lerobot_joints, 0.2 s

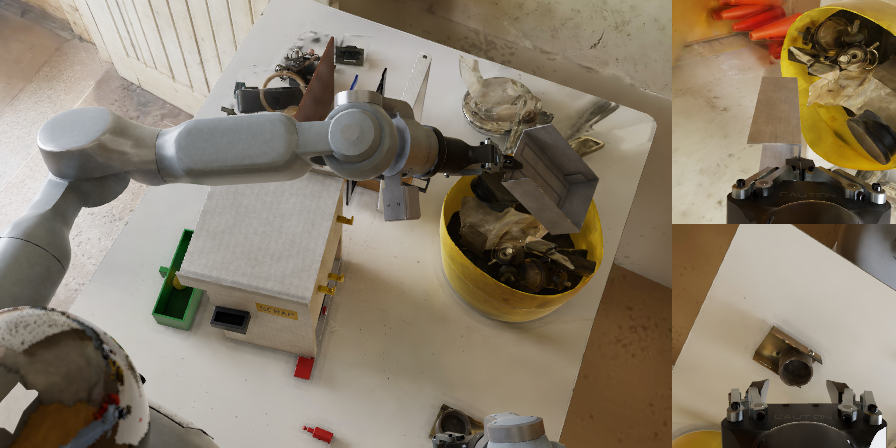R joints -62 -38 5 135 -83 24 3, 309 -293 100, 27 20 -94, -60 80 0, 65. L joints -21 -75 44 -82 34 -1 47, 654 -198 260, 58 -61 -55, -2 66 -75, 2. Camera 43 -229 1156, 40 22 -89, 47 -88 0
{"right_j1.pos": -62.1, "right_j2.pos": -38.0, "right_j3.pos": 4.7, "right_j4.pos": 134.7, "right_j5.pos": -83.1, "right_j6.pos": 24.3, "right_j7.pos": 3.4, "right_grip.pos": 64, "left_j1.pos": -21.0, "left_j2.pos": -75.2, "left_j3.pos": 43.7, "left_j4.pos": -82.2, "left_j5.pos": 34.2, "left_j6.pos": -1.3, "left_j7.pos": 46.7, "left_grip.pos": 2}

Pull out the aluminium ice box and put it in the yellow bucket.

{"right_j1.pos": -62.1, "right_j2.pos": -38.0, "right_j3.pos": 4.7, "right_j4.pos": 134.7, "right_j5.pos": -83.1, "right_j6.pos": 24.3, "right_j7.pos": 3.4, "right_grip.pos": 66, "left_j1.pos": -18.9, "left_j2.pos": -75.5, "left_j3.pos": 45.4, "left_j4.pos": -81.5, "left_j5.pos": 35.6, "left_j6.pos": -0.7, "left_j7.pos": 45.0, "left_grip.pos": 0}
